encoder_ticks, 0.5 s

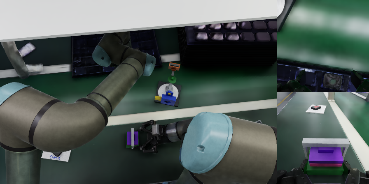R joints 69 -76 155 -148 -39 64, 320 -17 17, 8 81 -59, 100 -9 1, 67. L joints 58 -53 81 -120 -92 -42, 672 -3 76, 1 -5 -100, -19 98 -5, 88. Camera 72 2 1024, 43 -5 -90, -11 -99 0
2830,1187,3807,360,1599,2781,67,2713,1441,2968,678,997,1573,88

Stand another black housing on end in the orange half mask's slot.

2830,1187,3807,360,1599,2781,58,2733,1501,2881,727,1024,1710,88
